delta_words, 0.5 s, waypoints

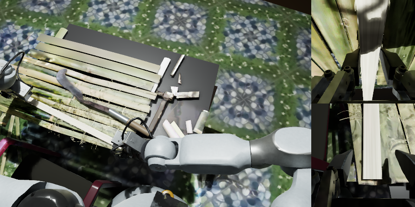R -157 891 204, -58 76 29, 44 0 90, 61. L -626 900 431, -37 91 19, -44 0 -90, 28. Camera 914, 0 92 39, 100 0 0

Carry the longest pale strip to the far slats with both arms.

R left 1 down 27 near 2 tipaway 0 close 1 L right 0 close 28
